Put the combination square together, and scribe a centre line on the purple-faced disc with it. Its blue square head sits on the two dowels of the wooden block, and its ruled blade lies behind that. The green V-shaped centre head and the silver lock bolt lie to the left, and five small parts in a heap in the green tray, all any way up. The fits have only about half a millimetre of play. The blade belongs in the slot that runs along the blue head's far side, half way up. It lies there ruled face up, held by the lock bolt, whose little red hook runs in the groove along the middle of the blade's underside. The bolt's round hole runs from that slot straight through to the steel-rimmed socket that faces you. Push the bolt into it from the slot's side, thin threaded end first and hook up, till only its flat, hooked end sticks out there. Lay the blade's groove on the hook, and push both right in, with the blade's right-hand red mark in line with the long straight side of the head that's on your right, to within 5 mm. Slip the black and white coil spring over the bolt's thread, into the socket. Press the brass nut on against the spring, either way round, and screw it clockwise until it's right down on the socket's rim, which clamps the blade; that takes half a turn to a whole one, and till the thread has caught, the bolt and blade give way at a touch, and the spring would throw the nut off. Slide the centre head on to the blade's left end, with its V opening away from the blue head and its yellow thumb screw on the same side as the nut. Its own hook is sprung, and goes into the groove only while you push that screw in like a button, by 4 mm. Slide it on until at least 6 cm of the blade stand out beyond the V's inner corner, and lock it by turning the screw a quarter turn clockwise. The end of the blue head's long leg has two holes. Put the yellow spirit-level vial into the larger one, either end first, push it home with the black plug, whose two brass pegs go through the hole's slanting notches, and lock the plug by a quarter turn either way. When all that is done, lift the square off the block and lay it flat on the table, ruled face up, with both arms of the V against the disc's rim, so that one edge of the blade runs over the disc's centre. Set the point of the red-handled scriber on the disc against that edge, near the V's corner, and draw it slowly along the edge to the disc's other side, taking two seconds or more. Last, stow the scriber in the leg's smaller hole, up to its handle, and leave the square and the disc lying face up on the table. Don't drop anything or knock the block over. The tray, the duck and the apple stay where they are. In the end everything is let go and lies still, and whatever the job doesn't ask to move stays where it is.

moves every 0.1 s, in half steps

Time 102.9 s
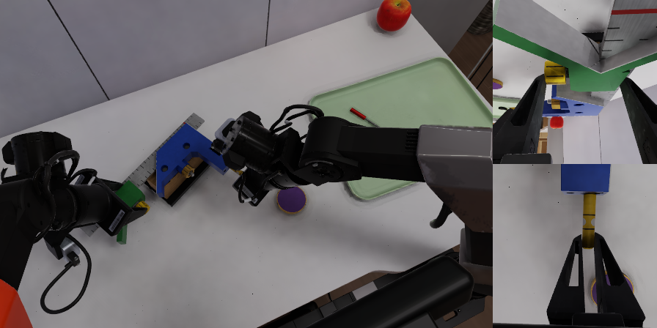C565 R499653314464588529563500578010 L449651301532587538424500565062

hold
hold
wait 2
R501498503
R504496506503500503491
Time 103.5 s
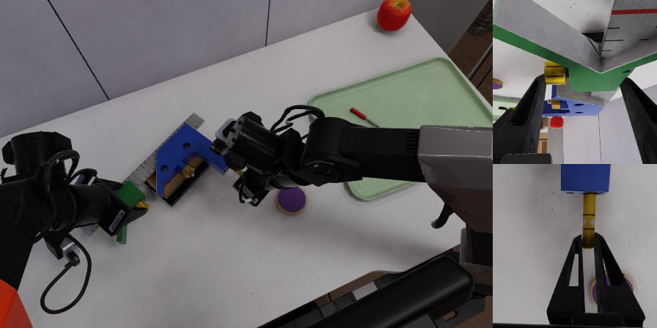C565 R499653314463588529563500578010 L449651301532587538424500565062

R498498508
R492500512
R491500511
R486500516
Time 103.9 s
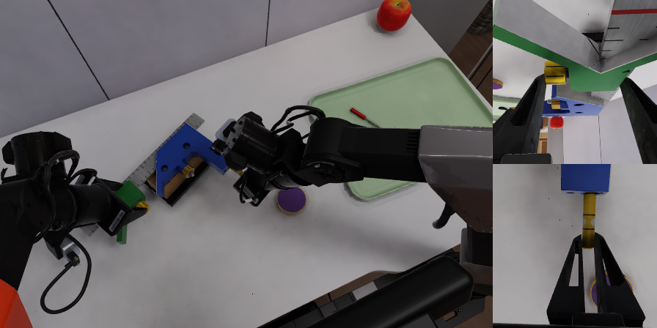C565 R499653314463588529562500578010 L449651301532587538424500565062

R500500500500500500491
hold
hold
hold
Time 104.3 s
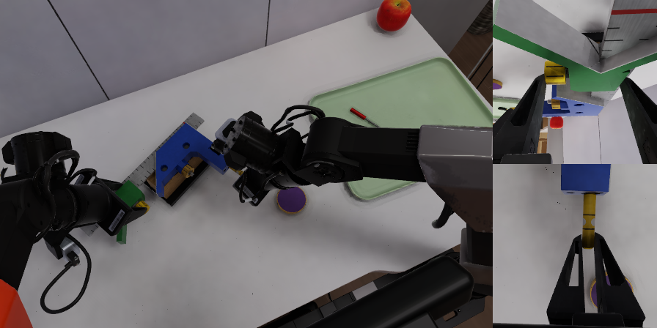C565 R499653314463588529562500578010 L449651301531587538424500564062

hold
R504498502
R505496502504502502491
R499498506
R491498509500500500491
R493502506
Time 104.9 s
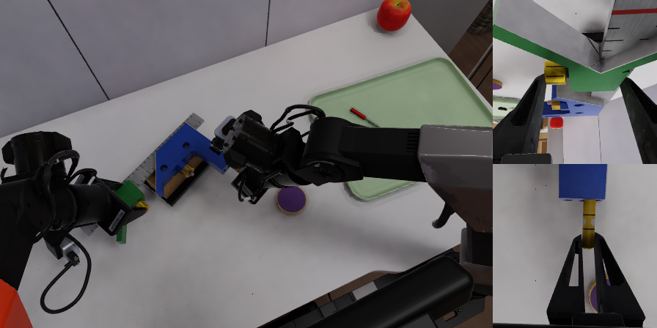C565 R498653315462587531563500578010 L449651301531587538424499565062

R495504506
R495506506
R498504505
R497504507
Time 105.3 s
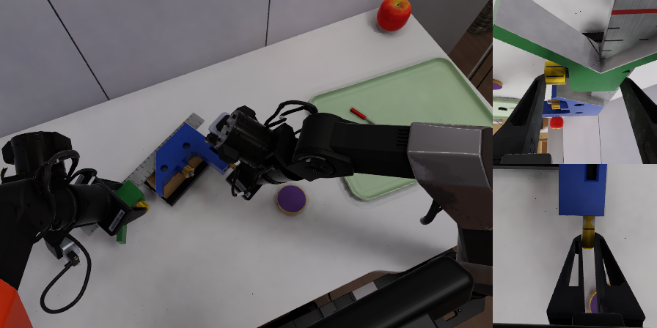C565 R496653317461587531563500578010 L449651301531587538424499565062

R495504506
R498504504
R502504501
R505506498
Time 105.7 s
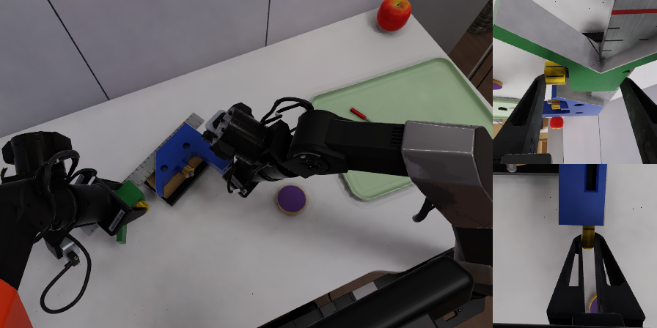C565 R494653318462587531563500578010 L449651301531587538424499565062

R505504498
R505502498
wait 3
R501500498
R502498496502502501491
R499500502
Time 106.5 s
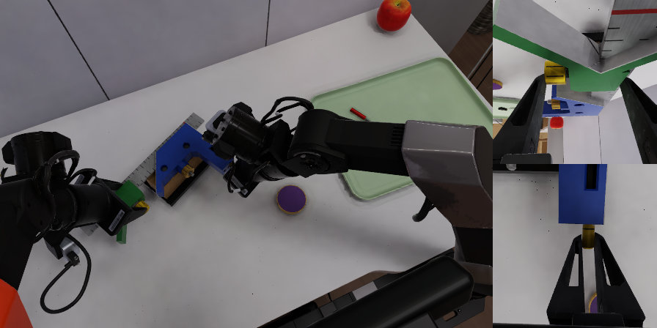C565 R495653318462587531563500578010 L449651301531587538424499565062

R493500506500500500491
R494500504
R495500502
R497500503
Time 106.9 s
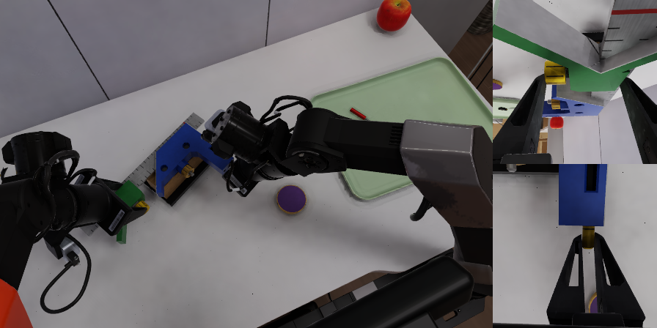C565 R494653318462587531563500578010 L449651301531587538424499565062

hold
hold
R497500501500502500514 L501498498500500500519
R497500501500500500513 L499496497500502500519
R500500500500500500510 L493468492501502503513
